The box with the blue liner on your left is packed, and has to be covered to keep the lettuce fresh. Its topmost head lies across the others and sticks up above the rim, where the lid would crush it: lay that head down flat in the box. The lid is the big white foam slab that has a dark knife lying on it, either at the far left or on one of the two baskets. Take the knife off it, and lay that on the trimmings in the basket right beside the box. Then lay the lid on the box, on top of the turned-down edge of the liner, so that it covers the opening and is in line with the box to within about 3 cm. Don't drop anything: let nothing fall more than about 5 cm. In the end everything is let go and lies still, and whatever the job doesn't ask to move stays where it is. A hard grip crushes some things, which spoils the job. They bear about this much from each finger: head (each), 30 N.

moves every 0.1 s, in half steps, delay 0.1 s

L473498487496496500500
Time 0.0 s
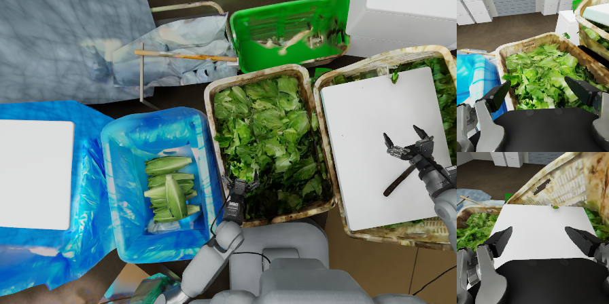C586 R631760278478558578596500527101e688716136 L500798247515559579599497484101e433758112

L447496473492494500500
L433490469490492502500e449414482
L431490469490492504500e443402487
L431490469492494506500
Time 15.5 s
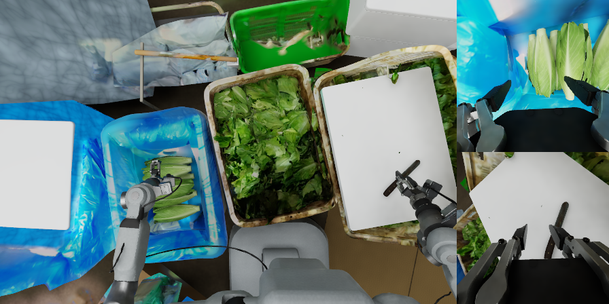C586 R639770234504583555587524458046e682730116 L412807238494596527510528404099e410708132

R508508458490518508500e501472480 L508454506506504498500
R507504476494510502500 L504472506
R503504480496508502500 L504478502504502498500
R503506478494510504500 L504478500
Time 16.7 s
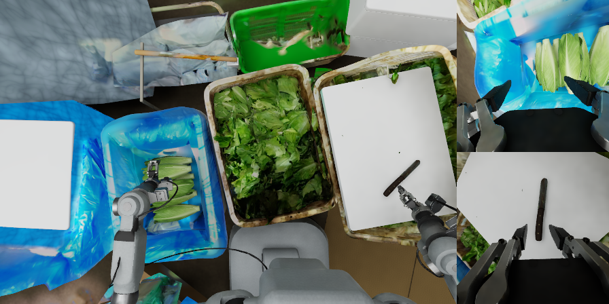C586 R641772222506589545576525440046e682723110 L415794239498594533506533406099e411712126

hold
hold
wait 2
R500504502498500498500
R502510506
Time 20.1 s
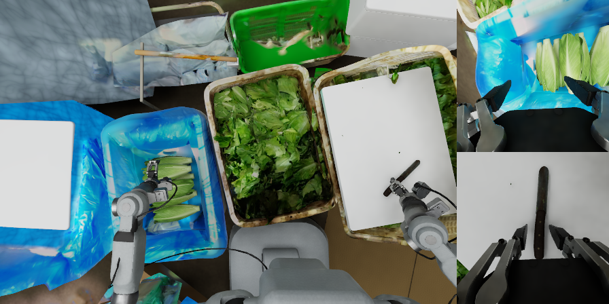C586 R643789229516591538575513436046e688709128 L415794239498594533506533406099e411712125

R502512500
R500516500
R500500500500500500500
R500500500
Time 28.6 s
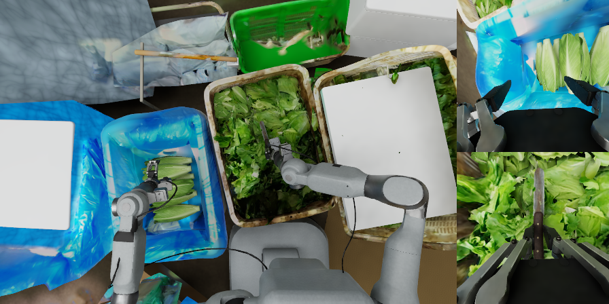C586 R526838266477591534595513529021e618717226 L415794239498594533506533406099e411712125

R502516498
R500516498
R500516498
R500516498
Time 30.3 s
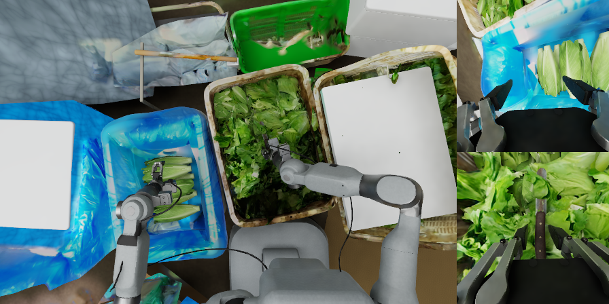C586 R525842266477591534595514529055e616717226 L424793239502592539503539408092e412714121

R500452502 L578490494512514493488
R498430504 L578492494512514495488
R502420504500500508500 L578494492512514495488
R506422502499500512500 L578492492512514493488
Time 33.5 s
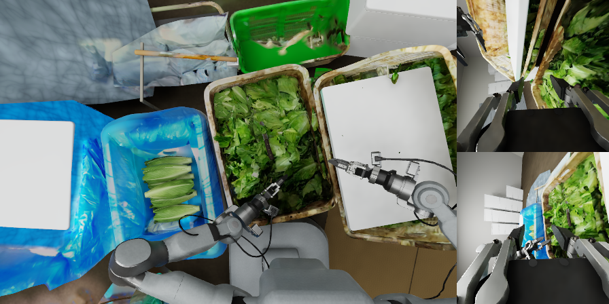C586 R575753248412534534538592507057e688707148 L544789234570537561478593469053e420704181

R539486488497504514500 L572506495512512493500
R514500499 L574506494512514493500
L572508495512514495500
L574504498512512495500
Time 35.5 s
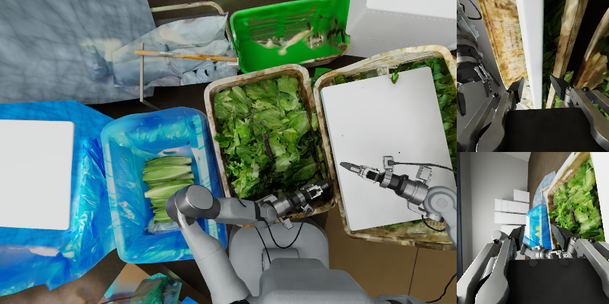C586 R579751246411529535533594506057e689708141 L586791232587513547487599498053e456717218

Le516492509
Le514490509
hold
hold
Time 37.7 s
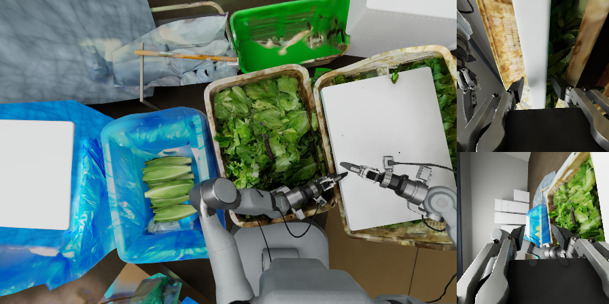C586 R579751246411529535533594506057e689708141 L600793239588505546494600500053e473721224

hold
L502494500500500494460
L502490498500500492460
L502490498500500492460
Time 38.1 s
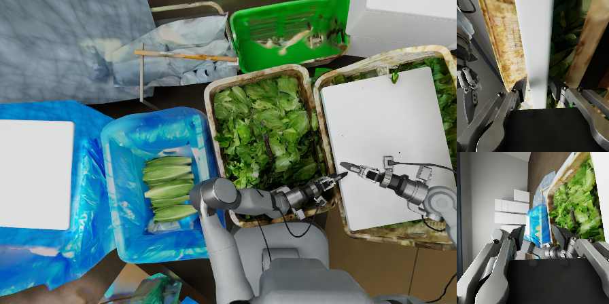C586 R579751246411529535533594506057e689708141 L600792239589503546497600500033e473722224

L500488500500500492468
L500492500500500494468e508500502
L500496500500500498469e510496504
L502496498
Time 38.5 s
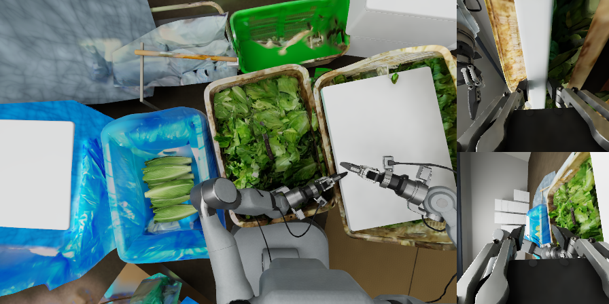C586 R579751246411529535533594506057e689708141 L600791239589500547500600500032e474723224

hold
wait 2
L488490493502500498490
L476482491
L460476492502502498490
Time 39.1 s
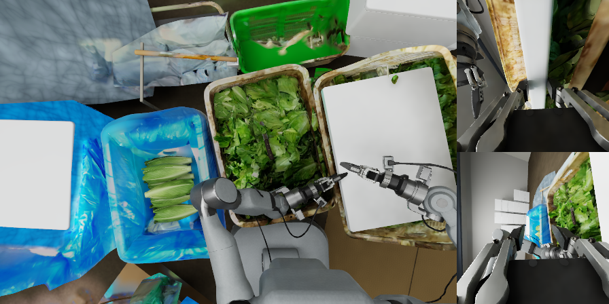C586 R579751246411529535533594506057e689708141 L598790238589499546500600501032e472721223

L452470494
L442466495500502498490
L440464493e466440492
L436468495498502500490e468438492
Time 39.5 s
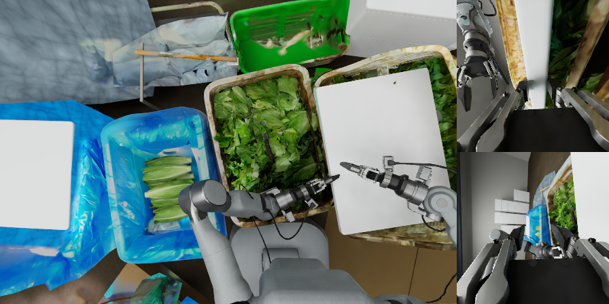C586 R579751246411529535533594506057e689708141 L587783237589498545502600501032e464714222

L436472493
L432476497498502500490
L432478497498504500490
L430484499
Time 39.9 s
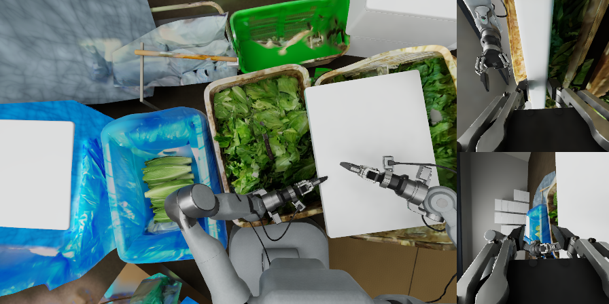C586 R579751246411529535533594506057e689708141 L575779235591499542502600499032e457704218

L428488499502502500490
L428490497500504500490
L428492501
L428490503500502500490
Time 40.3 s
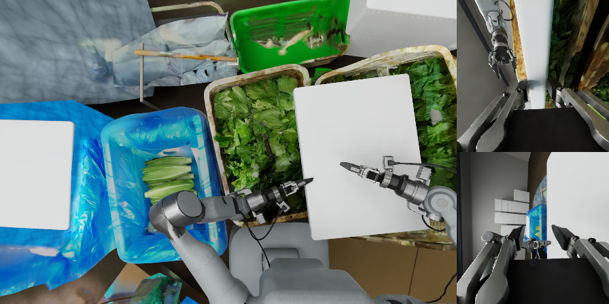C586 R579751246411529535533594506057e689708141 L561776234592499540502600499032e449696213

L428490499500504500490
L426492502
L426492504502502502490e452478454
L426494502e448482449
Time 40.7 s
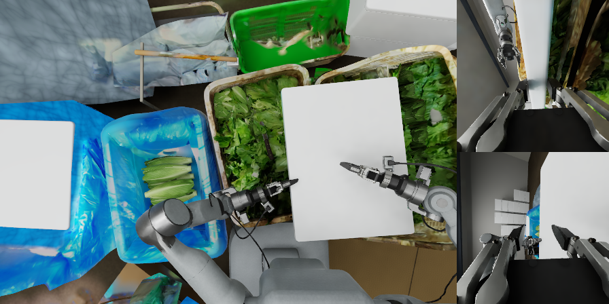C586 R579751246411529535533594506057e689708141 L547775233593499536502600499032e441691206

L424494506502500500490
L426494502
L426496504e456490448
L426498502e451496440
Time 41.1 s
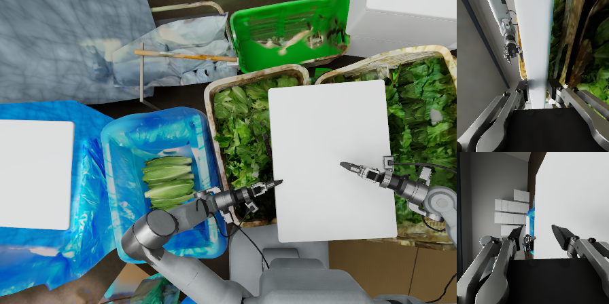C586 R579751246411529535533594506057e689708141 L533773232594499535502600499032e433688198

L426498506
L426498504
L426500502e461502442
L426502502e455508432
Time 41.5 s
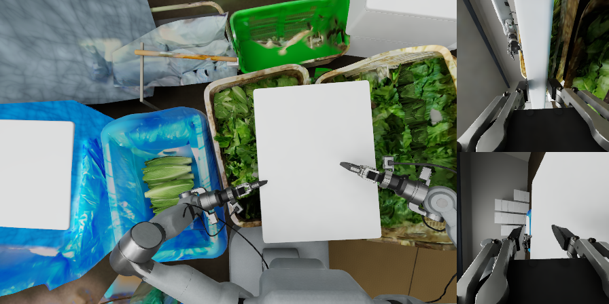C586 R579751246411529535533594506057e689708141 L519773231594499535502600499032e426687188

L424498508
L426496506502496500490
L426502502500494502490e465510434
L426502500500492502490e460518420
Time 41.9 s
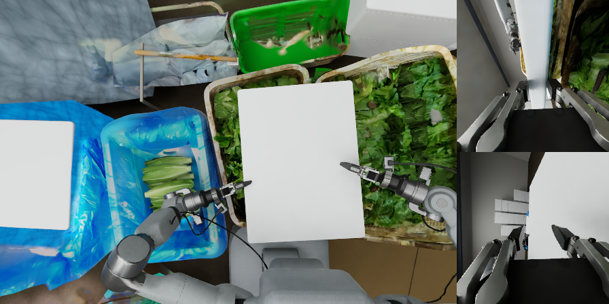C586 R579751246411529535533594506057e689708141 L504774231593499536501600498032e420688178

L424498504502492500490
L454496504
L460500502502494500490e479520447
L456498500e475526431
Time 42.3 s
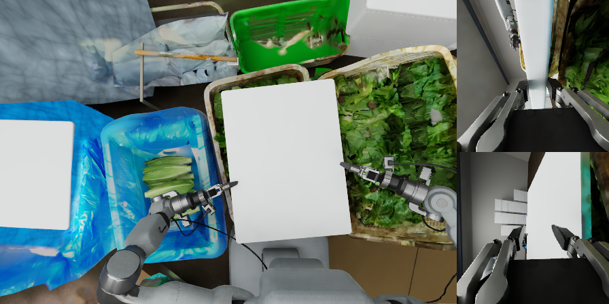C586 R579751246411529535533594506057e689708141 L494774231592500538501600499032e415690167

L452498506502492498490
L472494507
L478498501e490516463
L476498499e488520457
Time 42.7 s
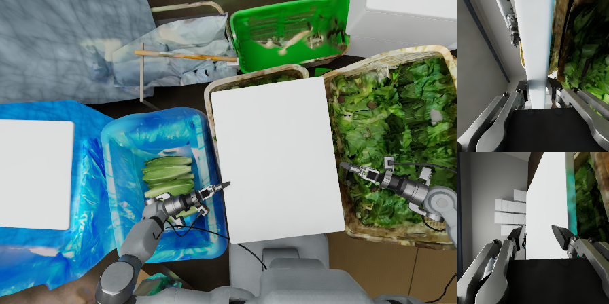C586 R579751246411529535533594506057e689708141 L487774230591499541501600499032e412693159

L474496507502496500490
L480496505
L482498501500496498490
L484500501e495512476
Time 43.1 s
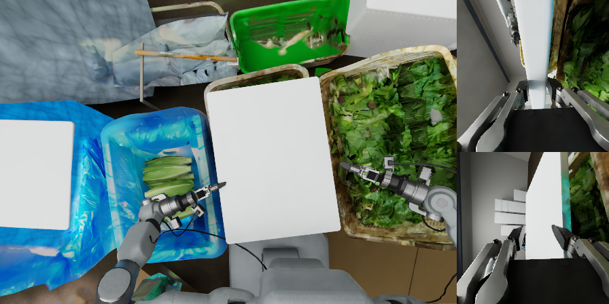C586 R579751246411529535533594506057e689708141 L483773231591499542501600500032e411695154

L484498501e495512474
L484496503
L490496504
L494500502
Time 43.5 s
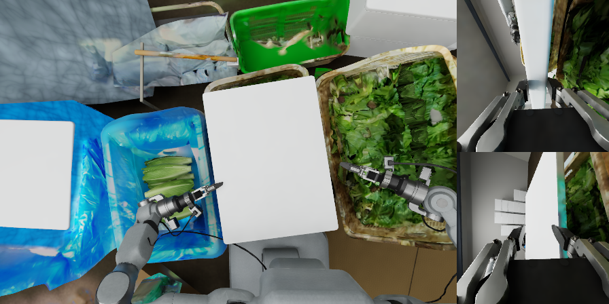C586 R579751246411529535533594506057e689708141 L481773231590499543502600500032e411697151

hold
hold
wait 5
R504526498498496510500
R506550496495490520500
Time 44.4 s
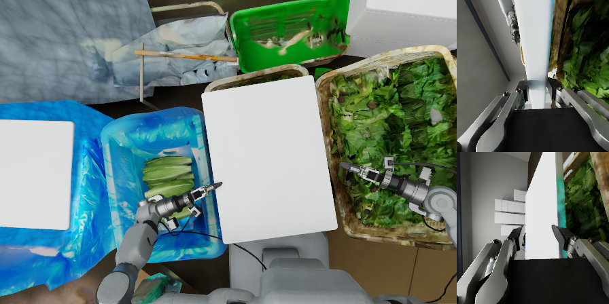C586 R579750246409525534529595508057e689708144 L480773231590498543502600500032e411697151

R514578495489490521500
R516580497489490521500
R512574499489490519500
R506570502491492516500
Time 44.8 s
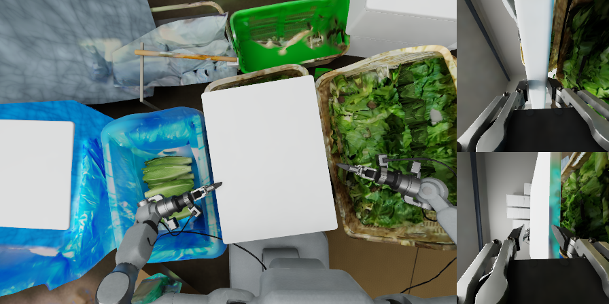C586 R580763245404511524512599504057e687708156 L480773231590498543502600500032e411697151

R492552504493494514500e480498579
R480542505493496512500e478492579
R470524509496498506500
R470514509498500504500
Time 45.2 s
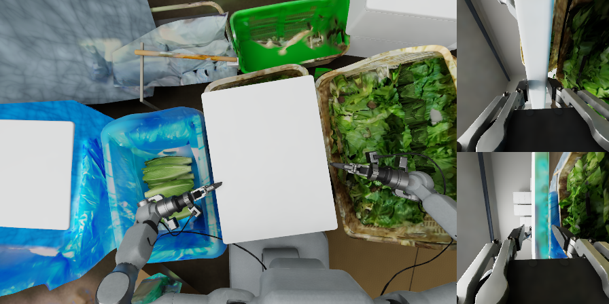C586 R576770246402503521504600501057e684709170 L480773231590498543502600500032e411697151

R472508507
R484506503e486488531
R488504503500502502500e486484531
R488504503
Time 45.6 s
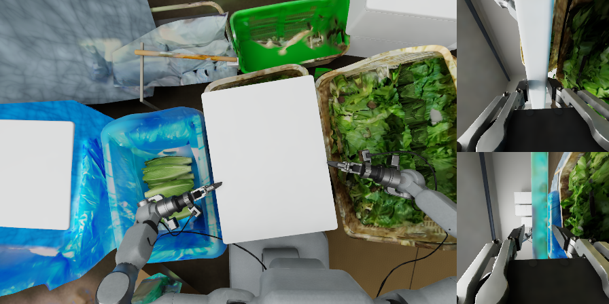C586 R572771247402502521502600501057e681708176 L480773231590498543502600500032e411697151

R484506501498500502500
R486502503
R486504501500500502500
R486502503500500504500e487492525
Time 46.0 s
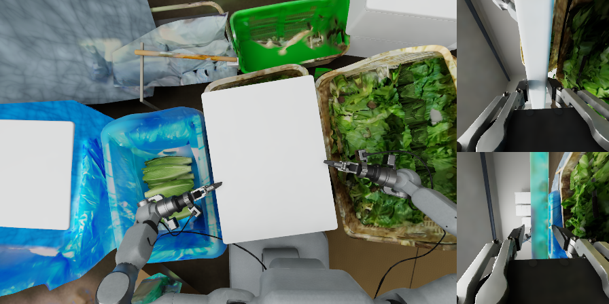C586 R569771248402501521501600501057e679707180 L480773231590498543502600500032e411697151

R488502503e487490527
R496504502
R502502502
hold
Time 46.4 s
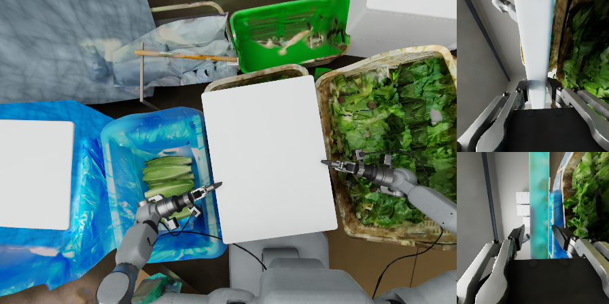C586 R567771248402499521499600500057e678707183 L480773231590498543502600500032e411697151

hold
hold
R502500502500500500460
R502500502500500500460
R500500500500500500460
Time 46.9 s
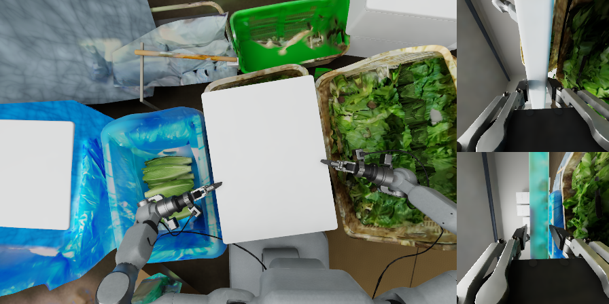C586 R568771248402499521499600500031e678707183 L480773231590498543502600500032e411697151

R500500498500500500469
R500500500500500500469
R500500500500500500469
hold
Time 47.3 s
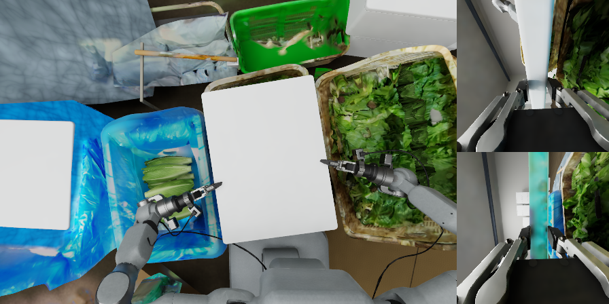C586 R568771248402499521499600500031e678707183 L480773231590498543502600500032e411696152

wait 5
L498500498500500502535
L498500498500500502535
L490502494498500506531
L483500487497500512513e509452516
L467496480495500526500
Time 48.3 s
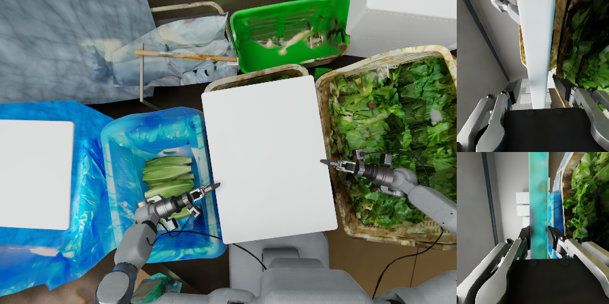C586 R568772248402499521499600500031e678706183 L479773230590502543498600499065e413690154

Re496490508 L453490476494498534500
Re494488510 L449482480495492530500e539390512
L449476488495482520500e531416481
L450464502498472510500
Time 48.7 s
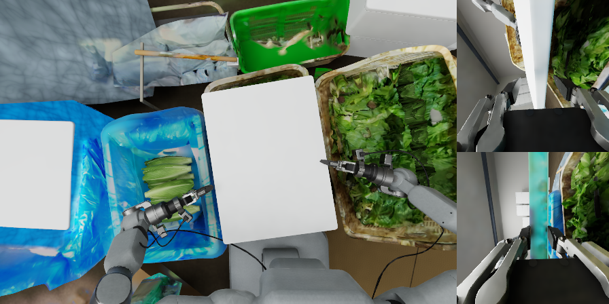C586 R568772248402500521500600500031e677706184 L469769228585519549480598495065e419671158

L451454510498466504500
L453454510498464500500e524446461
L453454510500464500500e520452449
L453450514502464498500
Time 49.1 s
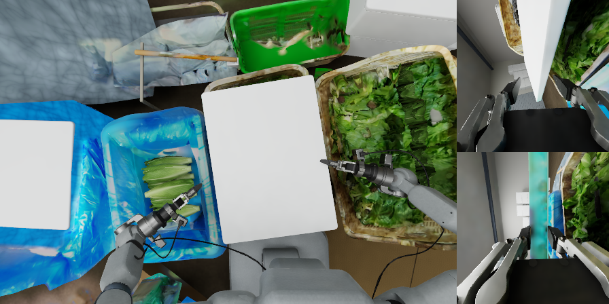C586 R568771248402499521499600500031e677705184 L460760231570520568482598490065e425659153

Re494490510 L453450514502464500500
R472500493e491488516 L453452512500464500500
R445500483500500496490 L453454510498464500500e533454448
R427498474 L453454510500462500500e533458442
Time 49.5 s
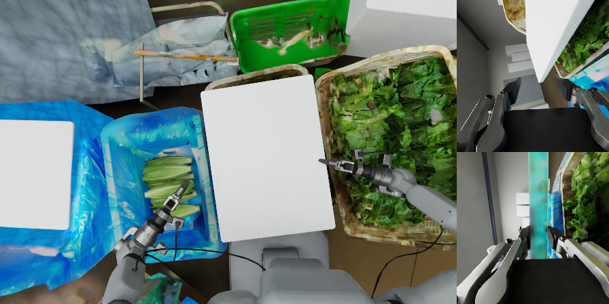C586 R563772247402501522501600501031e676704187 L450751235551520584485598486065e431650147

R427492476500498498490 L453446512502462498500
R427494476 L474470503500478500500
R429496475498498498490 L492490498500494502500
R427496474498498496490 L494500496e497504478
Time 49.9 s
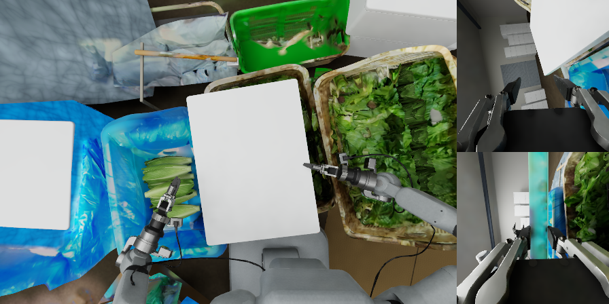C586 R549772244402503522503600501031e673705191 L445744237537518591489598485065e435645141

R429496475e487514517 L492500496e495504476
R427494474500498498490e487520519 L492498496
R429496477 L492500498
R427494474500496498490 L494500498
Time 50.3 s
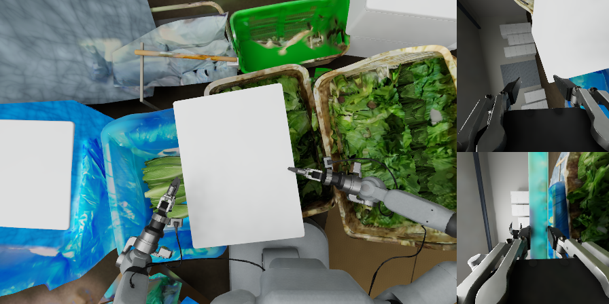C586 R535771240403506522506600501031e669707196 L445744237537518591488598485065e435645139

R429498475 L496500498
R429496477500498496490
R429498475e475524525
R429494473500498498490e475528525 Le497504486
